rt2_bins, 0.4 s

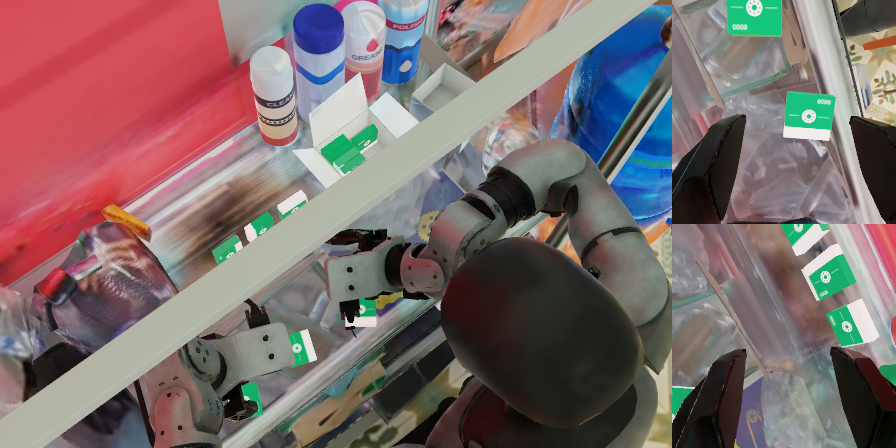R 282 21 57, 66 38 -64, 74 -46 49, 46. L 225 196 64, -10 -27 -96, -94 33 0, 59. Camera 15 222 959, 31 -24 -92, -61 -79 0

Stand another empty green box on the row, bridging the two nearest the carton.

0 113 130 129 94 145 170 107 128 128 128 128 128 128 68
